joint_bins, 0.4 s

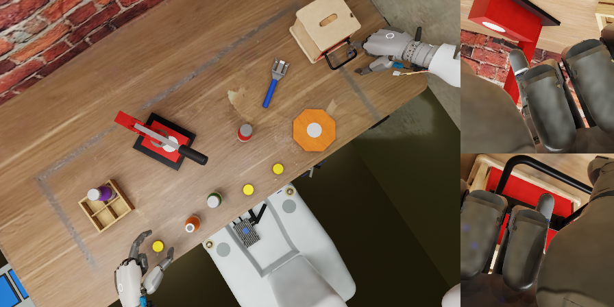R joints -46 -67 -11 -52 -18 44 23, 524 -527 70, 3 17 -98, -98 19 0, 39, tips -68 -138 233, -65 -187 234, -33 -144 134, -12 -146 130, 7 -153 122. L joints 113 59 -21 -121 1 -8 12, 398 250 124, 24 -71 -67, 94 34 -2, 64, tips -63 127 220, -63 203 221, -24 149 122, -4 151 119, 16 156 110. Camera 450 -7 979, 6 -5 -100, -55 -83 1

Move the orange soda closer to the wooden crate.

128 128 128 128 128 128 128 101 128 128 128 128 128 128 128 128 128 128 128 128 128 128 128 133 128 129 135 132 101 127 179 128 128 128 128 128 128 128 128 128 128 128 128 128 128 128
